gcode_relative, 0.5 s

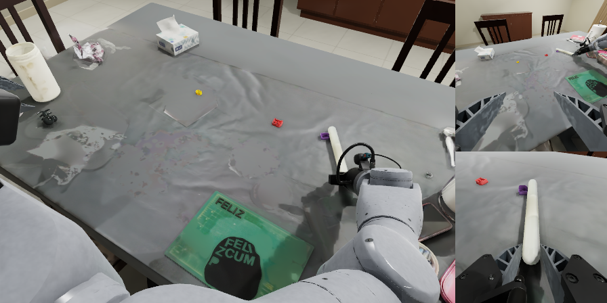R 638 -279 13, 62 31 -73, 45 -89 0, 26. L 254 398 311, 75 -31 -59, -40 -92 -2, 83. Camera 26 -221 714, 58 31 -76, 48 -88 0

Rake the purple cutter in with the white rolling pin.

T1 G91 G1 X-22.2 Y43.2 Z-0.3 A-0.5 B0.2 C14.4 S0.0
